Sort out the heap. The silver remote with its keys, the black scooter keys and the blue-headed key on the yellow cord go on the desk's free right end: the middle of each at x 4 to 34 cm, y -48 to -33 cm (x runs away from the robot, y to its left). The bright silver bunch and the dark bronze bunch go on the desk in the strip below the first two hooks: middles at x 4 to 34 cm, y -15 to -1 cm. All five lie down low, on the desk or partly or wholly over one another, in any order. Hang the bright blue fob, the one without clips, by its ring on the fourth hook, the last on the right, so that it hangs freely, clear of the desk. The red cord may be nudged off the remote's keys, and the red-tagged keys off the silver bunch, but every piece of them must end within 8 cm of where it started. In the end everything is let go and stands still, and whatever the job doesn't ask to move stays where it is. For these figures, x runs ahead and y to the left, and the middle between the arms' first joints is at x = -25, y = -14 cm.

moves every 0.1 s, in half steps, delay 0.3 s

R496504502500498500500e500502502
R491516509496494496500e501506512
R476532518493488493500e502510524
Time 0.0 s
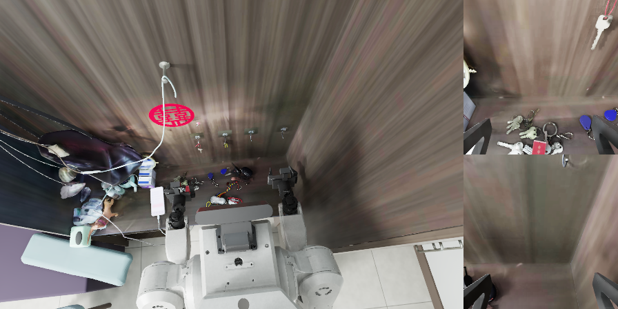C567 R549816359493537593600497509089e557806201 L428822345495541591600497507089e446804188

R463550527489482491500e503516538
R451558534487476491500e501520550
R447568535485472489500e501522558
R442578537481468486500e502522566
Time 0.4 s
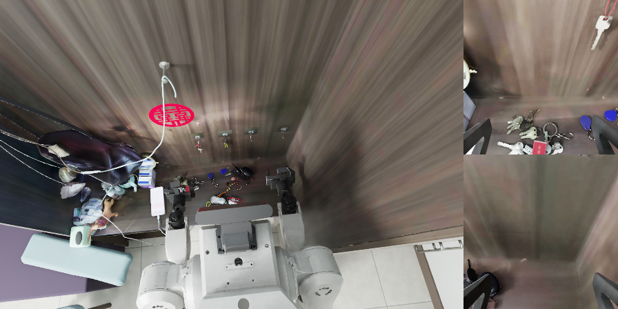C567 R543822361486541590598495517089e557807204 L428822345495541591600497507089e446804188

R441584535479468484500e503522573
R445584533477468484500e503520577
R449582530475468486500e503518579
R459582526473472484500e503516581
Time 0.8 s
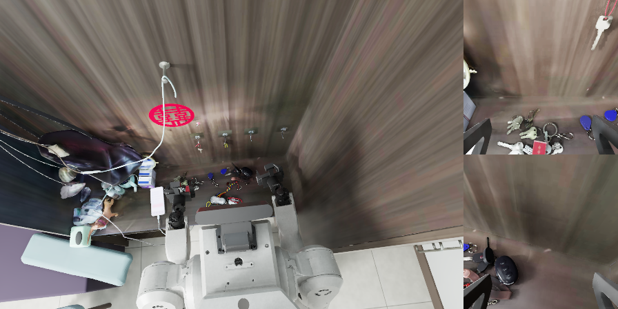C567 R529837366471554579591492540089e556811215 L428822345495541591600497507089e446804188

R466574523475474484500e503512579
R474566518475476486500e501508572
R485560515477480486500e502506566
R493550515481484486500e503504560
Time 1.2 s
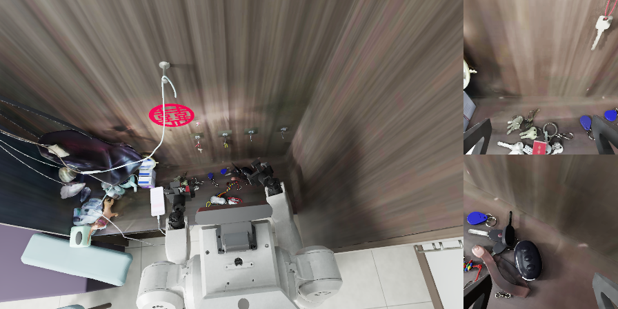C567 R517856369460572556577494563089e556814231 L428822345495541591600497507089e446804188

R497538512483488488500e503502551
R503528510487492491500e503500538
R507516509493496493500e504500524
R510508505e503500510
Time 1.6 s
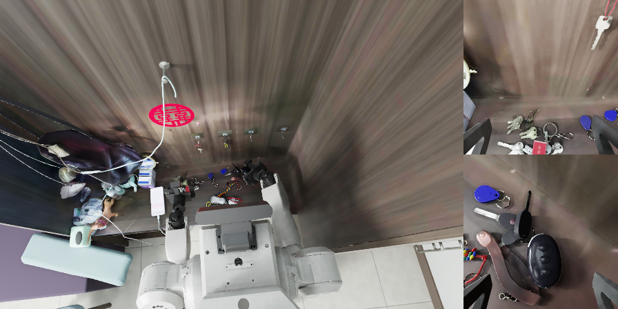C567 R513864370460581542570497572089e556815240 L428822345495541591600497507089e446804188

R510504503
R510504501
R510504501
R510504501
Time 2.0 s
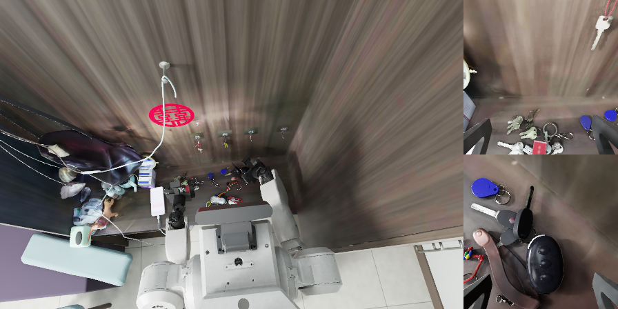C567 R513865372460583539568498573089e556815244 L428822345495541591600497507089e446804188

R510504501
R510504501
R506504501
R504502500
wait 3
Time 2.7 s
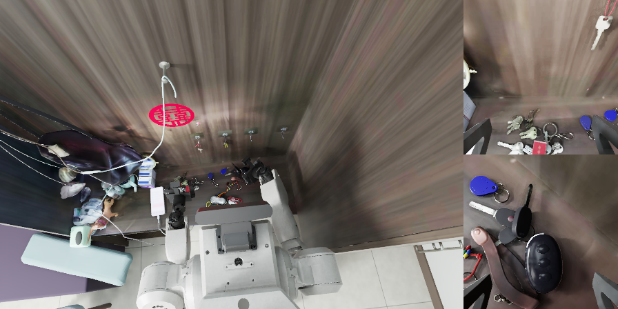C567 R513866372461583539568498573089e556815244 L428822345495541591600497507089e446804188

R493516511500496500475
R482530522500494500475
R484542523500494500487
R484534523
R489528513e473500510
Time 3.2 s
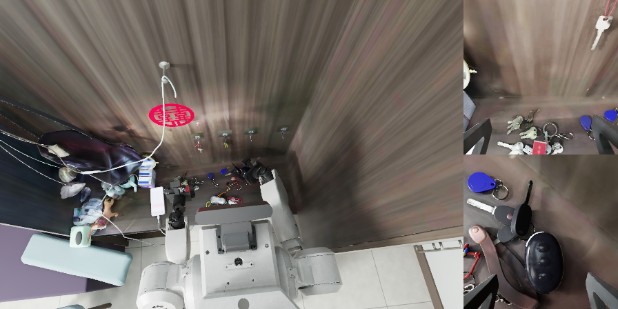C567 R513871373461584537566498575062e555815246 L428822345495541591600497507089e446804188

R492524503e474500502
R488516499
R492514499
R498512502
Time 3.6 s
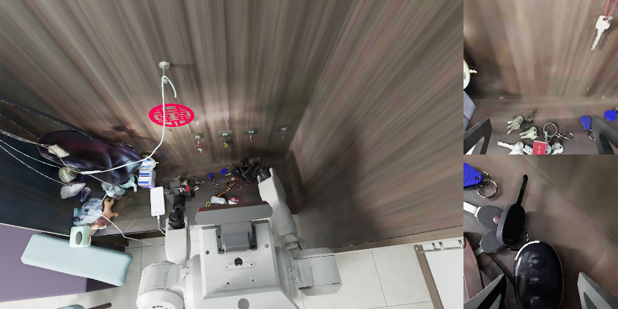C567 R511876375461584537566497575063e553815249 L428822345495541591600497507089e446804188

R500510502
R500506502502500500467
R500506500502500500467
R498502500500500502480
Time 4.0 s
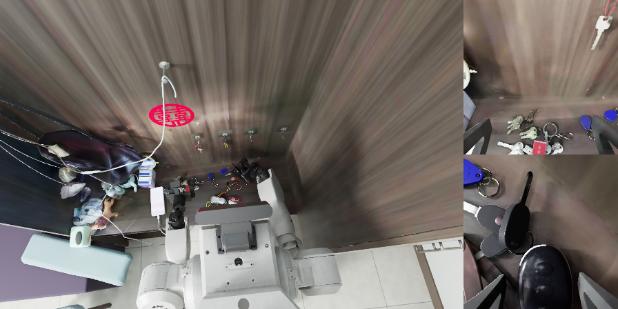C567 R511878375460584537565498576057e551815249 L428822345495541591600497507089e446804188

R498498502500500502485
R498498502500500500485
R498500502500500500485
R498482500
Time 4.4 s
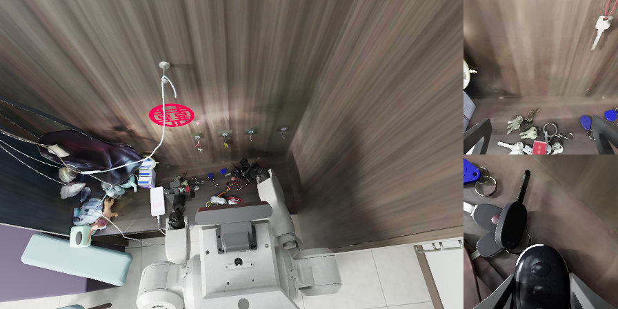C567 R511879375460584537565498576046e551815249 L428822345495541591600497507089e446804188

R500466500
R504444502
R506430505
R506452505e500500496
R502478504e492500497
R494498499
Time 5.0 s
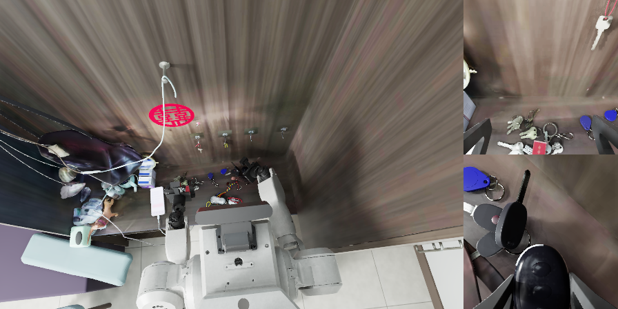C567 R512869375460584537566498576046e552815249 L428822345495541591600497507089e446804188

R492498501
R494498501
R494498501
R494496499
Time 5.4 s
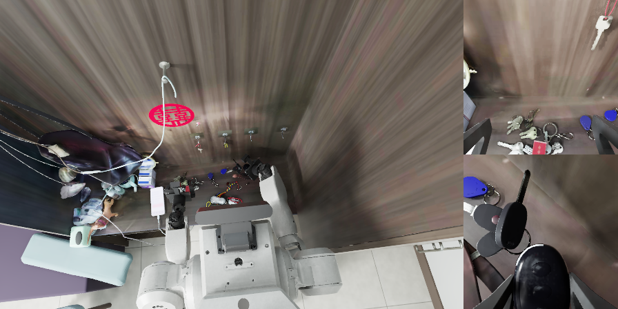C567 R513868376461584537566497575046e553815249 L428822345495541591600497507089e446804188

R494496499
R496496502
R496496502
R494496501
R494496499
R496496500
R496496500
R496496502
R496496502
R496498502
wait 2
R528498497502512500490
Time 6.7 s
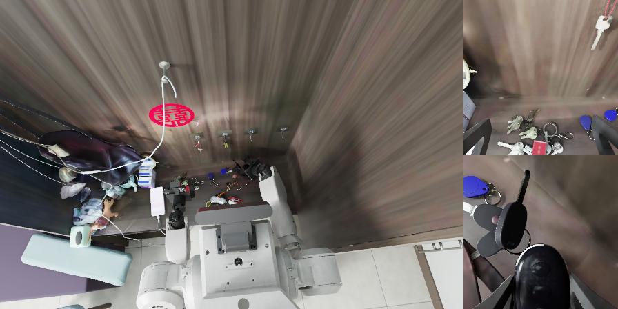C567 R513868376461584538566497575046e552815247 L428822345495541591600497507089e446804188

R559498491500524500490
R598500483500540500490
R619504475498548500490
R623506473500550500490
R603506473500546502490e447496459
R570528478500532504490
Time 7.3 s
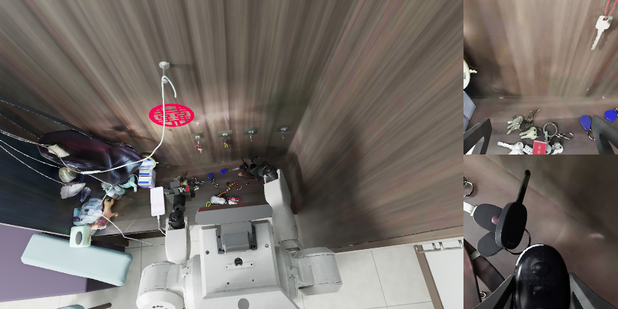C567 R531867375472584547582496557046e549815242 L428822345495541591600497507089e446804188

R541544488500518504490
R516546495500506502490
R510542497
R504526502
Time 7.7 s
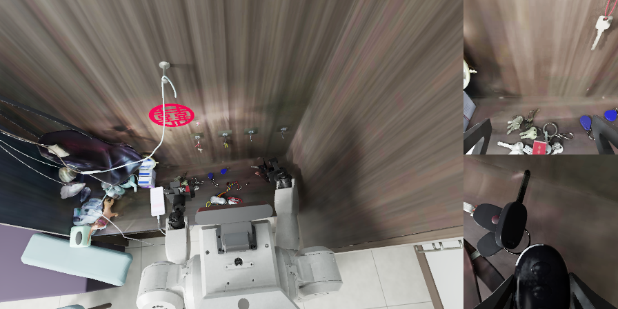C567 R548872370482584552593497536046e543814235 L428822345495541591600497507089e446804188

R503512506
R501502506e514502501
Re514500499
R506500501
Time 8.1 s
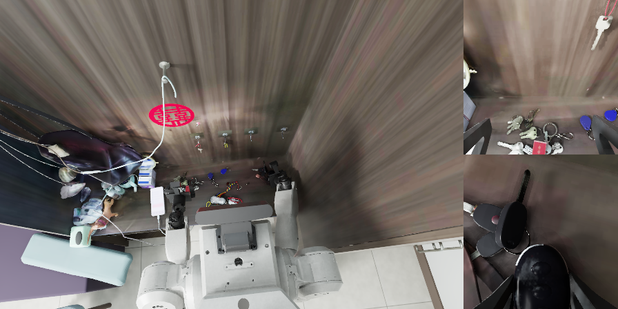C567 R549879369483584551593498536046e542814235 L428822345495541591600497507089e446804188

R506500501
hold
hold
hold
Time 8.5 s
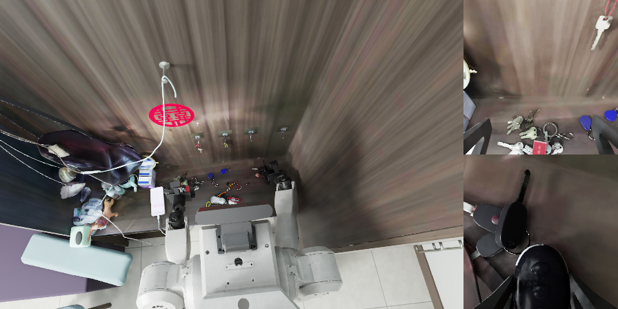C567 R549879370482584552594498535046e543814236 L428822345495541591600497507089e446804188

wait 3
R500500500500500500514 L508510499498512502474
R498498500500500500514 L516522495495524506474
R498474500502500500512 L523534494493536509486
R500474498 L514528495495528510500
R498460498e519500490 L516530495493532509500
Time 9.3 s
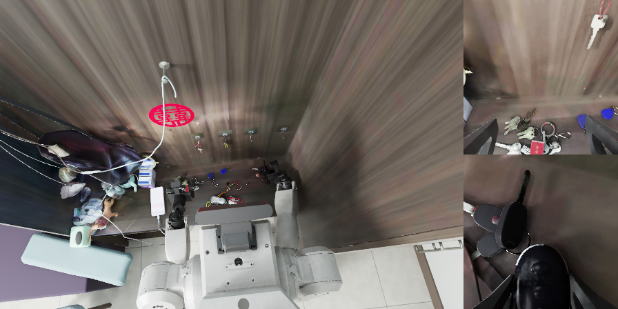C567 R549878370483584552594498535058e543815235 L431824345504542591600499496061e440804188

R496478496e519500494 L514522497495524508500
R501446484 L522526498495534510500
R503454488 L510520499497524508500
R503424484 L518528496493534509500
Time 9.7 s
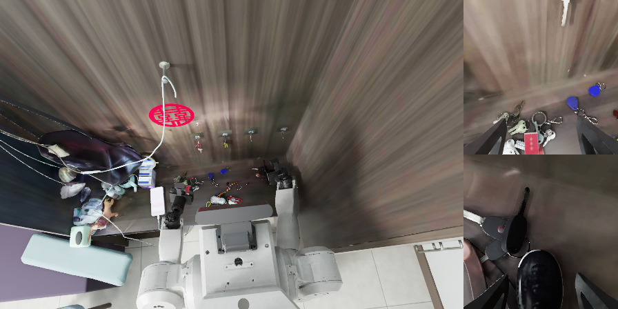C567 R548871370482583553594498535059e545814234 L436830343519547586597502477062e427803188

R501458486 L512520499495526508500
R497464444508498503500 L522530498495538510500
R496484393509496507500 L522538496495544512500
R497496399503498506500e483478398 L518532498493534509500
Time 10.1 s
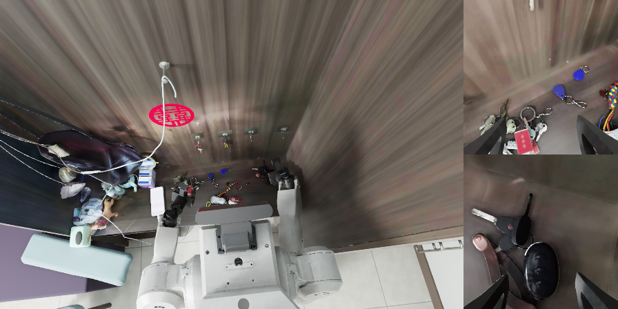C567 R549859368483583553594497534059e547814229 L440835342534551579591505458062e414801191

R497506381503498506500e479468382 L510530501495534512500
R493504373509498507500 L522536498493546513500
R493498357513496507500e488438346 L537548493491558513500
R493504335513496509500e497420331 L516546503492554517500
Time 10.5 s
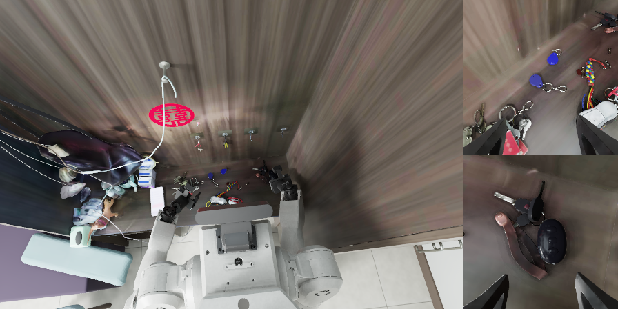C567 R549858350479579557593498536059e546809211 L446843340552557563573507433062e398799201

R498508317511496509500e506400320 L515542509495554516500
R500506303513498509500e511382312 L524536506495550514500
R498500345511498507500e519400351 L511522511497532510500
R497500337511498507500e521388351 L513522511497532510500
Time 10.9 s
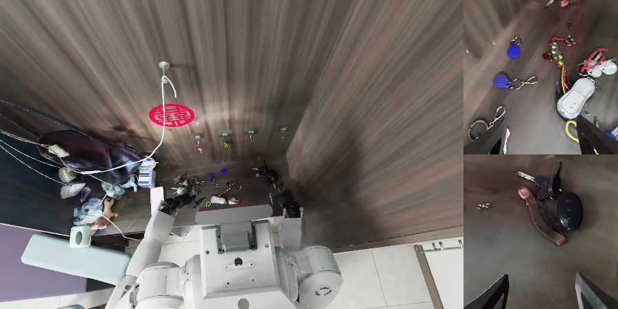C567 R548858332475574562592499538059e545801192 L454853337566567534541507409062e387797215

R499500373508498505500e528410388 L507514509497524506500
R500500365509498507500e524398388 L518530498493532507500
R499500403506498505500e527426422 L507514511499522506500
R499502422504498502500e522438440 L516524505497532508500
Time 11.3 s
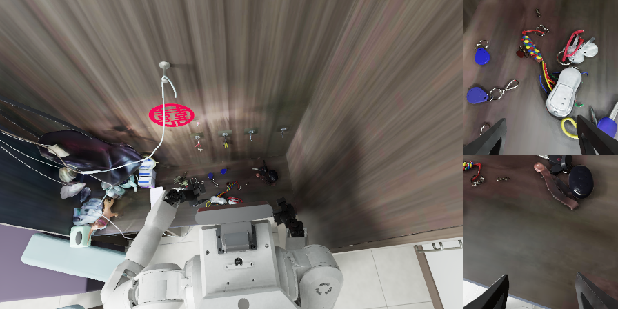C567 R549857315473570566592499538059e547790176 L458859336568571518521505402062e384797226

R498502436504498502500 L519524508495538508500
R499500468 L520528504495536510500
R499500488 L516510518499522506500
Re518498500 L507500515500510502500
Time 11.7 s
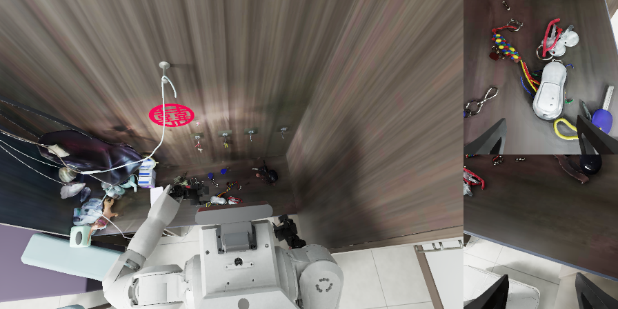C567 R549858298471567568592500539059e551778164 L461866333566575497495500400062e384798237

R498498504e518498500 L501500508
hold
hold
hold
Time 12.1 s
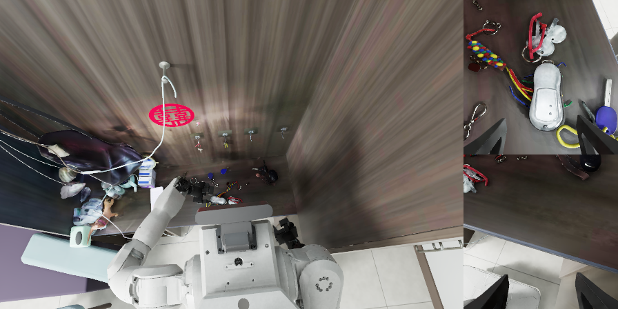C567 R548858298471567568592500539059e552776162 L463866336564576493488501401062e386798243

hold
L513516491500500500496
L526530482
L526542480
L526546478
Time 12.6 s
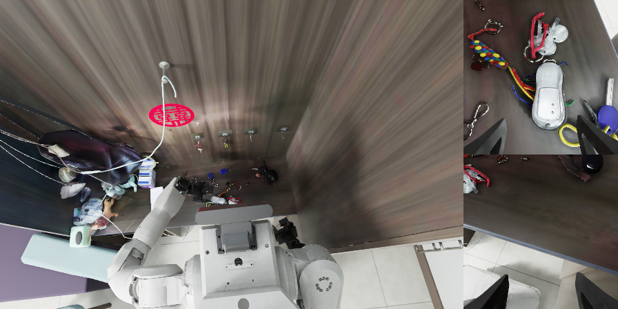C567 R548858298471567568592500539059e553776162 L463867336564577493488501401060e387799243

L513538493
L504528500
L502518504
L502514502
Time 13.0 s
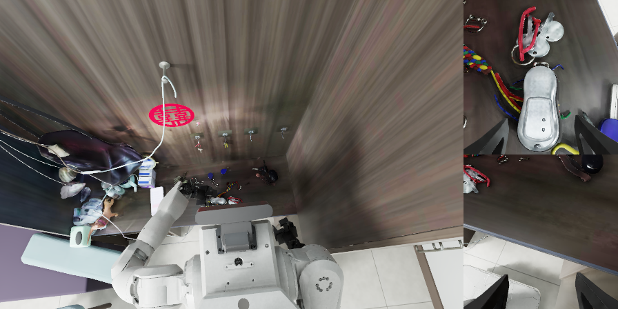C567 R548858298471567568592500539059e553776162 L467875332564576492487500401059e389801242

L502510502
L502510502
L502506502502502500468
L502502502502502500468
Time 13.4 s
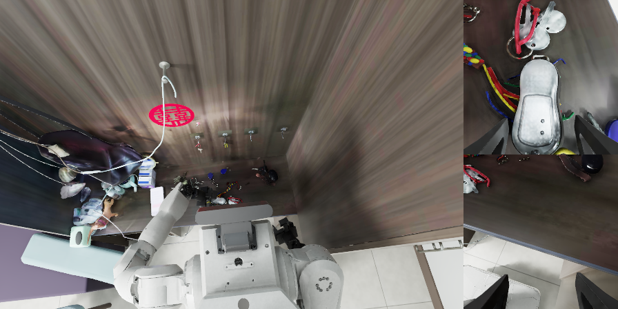C567 R548858298471567568592500539059e553776162 L466878332564576492488500401059e391801242

L504500502502500500481
L502500502500500500481
L502500502500500500481
L502484502499500508490
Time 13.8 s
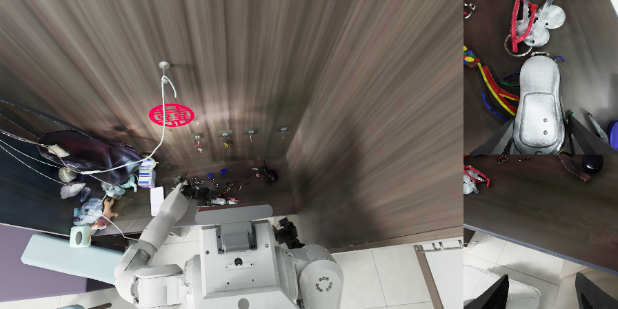C567 R548858298471567568592500539059e553776162 L466879332564576492487500401046e391801242

L502468502501500516490
L502456504502500524490
L501448506501500528490
L497446510501498534490
L499442514503498534490
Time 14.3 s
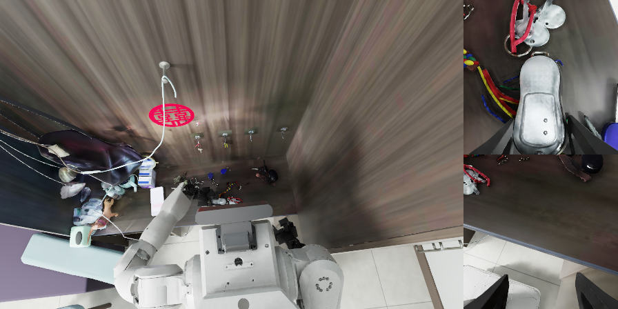C567 R548858298471567568592500539059e553776162 L467875331556582491487498401046e390801243

L499442514505500537490
L495444512505500537490
L484444517505498539490
L476442520504496541490
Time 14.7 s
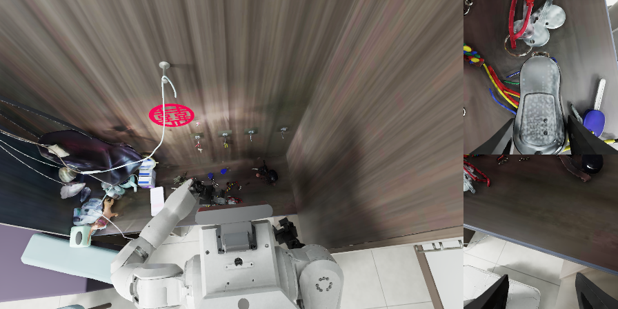C567 R548858298471567568592500539059e553776162 L466866331530595491489494401046e387798250

L455444526505498529490
L443446527505498516490
L454468520503498508490
L477490508
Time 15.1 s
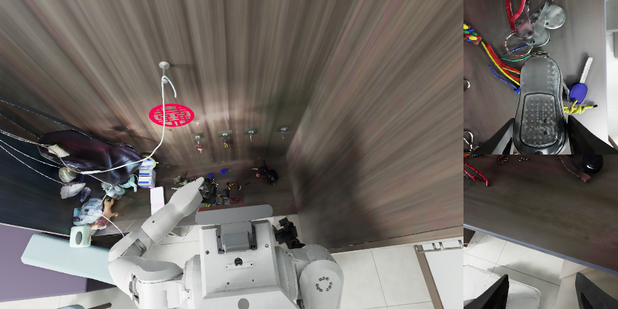C567 R548858298471567568592500539059e553776162 L463857331509599491491492401046e384795256

hold
L508498501
L506498501
hold
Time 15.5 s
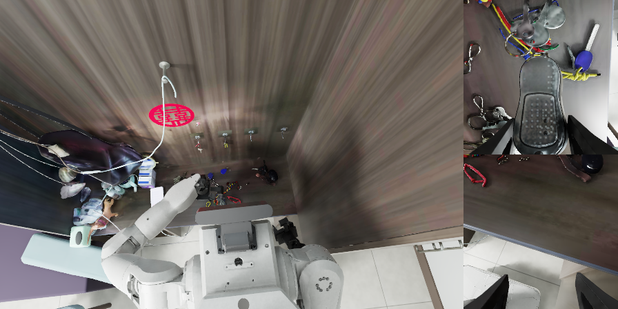C567 R548858298471567568592500539059e553776162 L455854334504600492493493401046e380791259

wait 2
L530506503501500490490
L556512505500500482490
L597520511501500472490
L624528507499500464490
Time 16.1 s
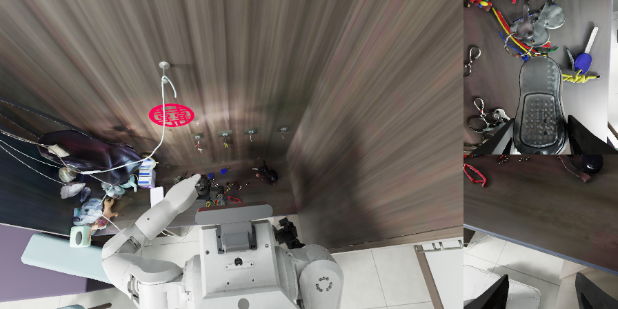C567 R548858298471567568592500539059e553776162 L459854335509599494492494400046e383794259

L638530506499500462490
L640530505497500462490
L636528510499500466490
L635526512499500466490
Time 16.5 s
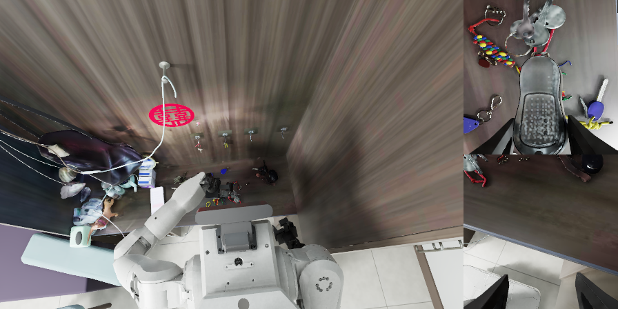C567 R548858298471567568592500539059e553776162 L481858338532595494491497400046e396801258

L635526512499500468490
L637526512499500470490
L627526512498500474490
L620526511500500476490
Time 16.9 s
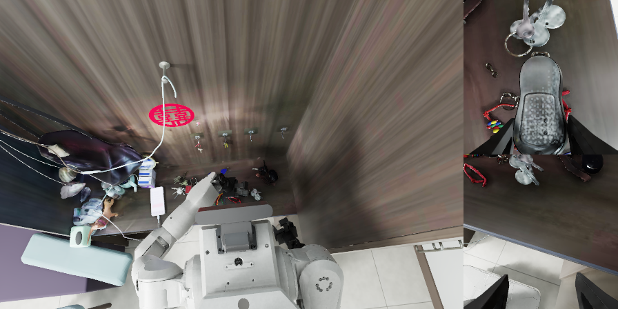C567 R548858298471567568592500539059e553776162 L507864341552585495491499400046e414808258

L586540508499500484490
L560552503499500490490
L530548501
L512542499
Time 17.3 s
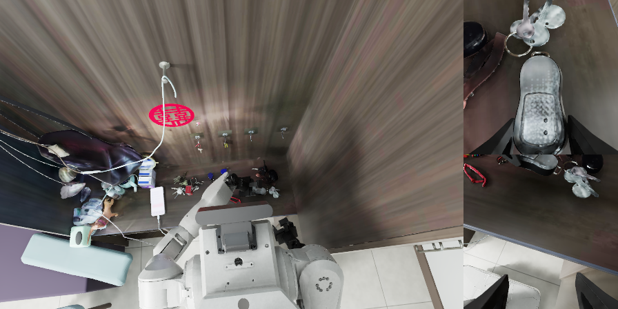C567 R548858298471567568592500539059e553776162 L526869344563577495491501400046e428811259

L502526502
L500518502
L502508500
hold
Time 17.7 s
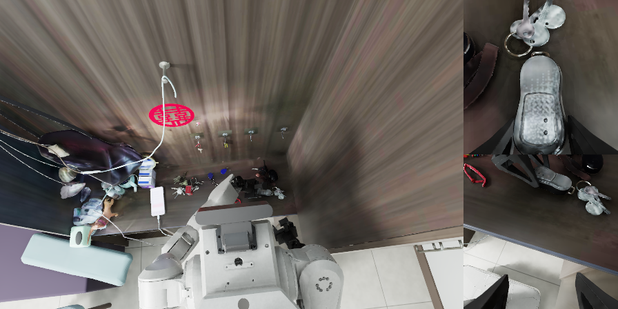C567 R548858298471567568592500539059e553776162 L529878343564577494491500400046e434812259

hold
hold
hold
L500498500500500500514
